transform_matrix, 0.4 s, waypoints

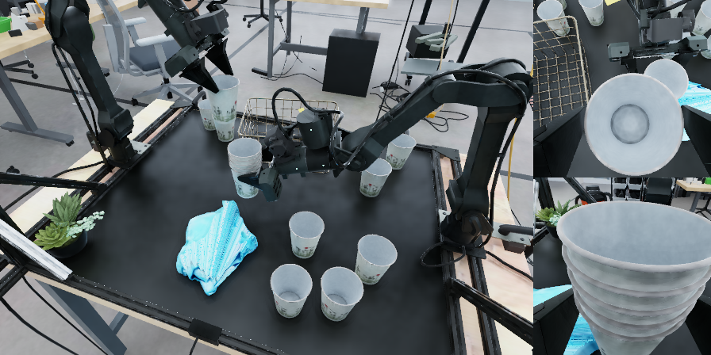R -56 29 142, -11 94 -33, 99 12 1, 72. L 6 107 315, 1 -59 -81, -100 -3 0, 75. Camera -550 -184 593, 70 24 -67, 32 -95 0
right matrix: -0.045 0.993 -0.106 -0.056 0.325 0.115 0.939 0.029 0.945 0.008 -0.328 0.142; gripper: 0.072
left matrix: 0.027 -1.000 0.013 0.006 -0.808 -0.029 -0.588 0.107 0.588 0.005 -0.809 0.315; gripper: 0.075

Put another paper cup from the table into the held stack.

right matrix: -0.046 0.993 -0.106 -0.056 0.324 0.115 0.939 0.029 0.945 0.009 -0.328 0.142; gripper: 0.070
left matrix: -0.090 -0.993 -0.070 -0.048 -0.806 0.114 -0.581 0.040 0.586 0.004 -0.811 0.315; gripper: 0.072
